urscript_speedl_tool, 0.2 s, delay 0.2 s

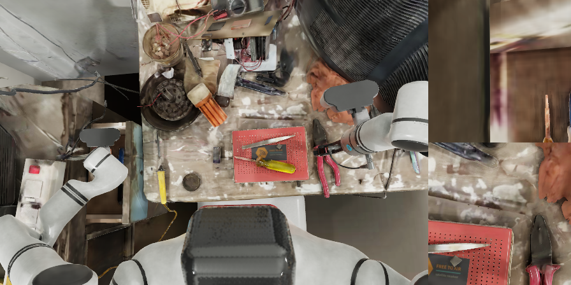R 195 739 66, -9 100 -3, 98 9 17, 49. L -455 892 25, -42 91 -1, 91 42 2, 10. Camera 855, -13 98 12, 99 13 0

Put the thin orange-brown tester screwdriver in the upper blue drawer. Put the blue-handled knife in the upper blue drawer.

speedl(in_tool([-0.001, 0.007, 0.137, 0.01, -0.01, 0.00]), a=5) # right
rq_move(60) # right
speedl(in_tool([0.003, 0.002, -0.001, -0.02, 0.00, 0.00]), a=5) # left
rq_move(167) # left
